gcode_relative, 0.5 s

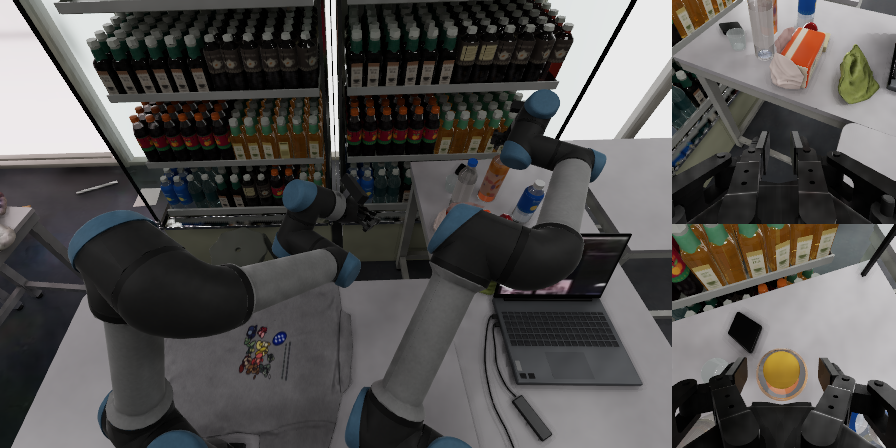R 884 -591 246, 48 -15 -86, -29 -96 0, 64. L 603 -133 221, 34 -66 -67, -89 -46 0, 20. Camera -54 -59 987, 64 3 -77, 2 -100 -2

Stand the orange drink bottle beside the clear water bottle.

T1 G91 G1 X1.5 Y-0.5 Z-4.6
T2 G91 G1 X0.0 Y0.0 Z0.0 A0.0 B0.0 C0.0 S20.0
